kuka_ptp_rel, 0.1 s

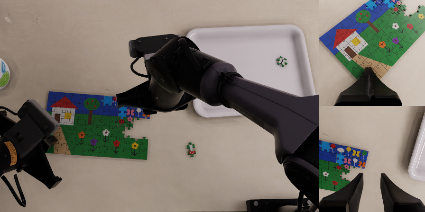R joints 47 109 -61 3 50 32, 220 -67 60, -1 0 -100, 19 -98 0, 28. L joints -50 84 -8 1 -14 -1, 150 136 15, 33 -41 -85, -74 -67 3, 0. Camera -6 4 836, 28 -9 -96, 2 -100 9

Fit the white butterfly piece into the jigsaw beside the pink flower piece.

R: PTP_REL {A1 -2.17, A2 -0.59, A3 0.94, A4 -0.23, A5 -0.30, A6 -3.87}
R: GRIP(27.8)
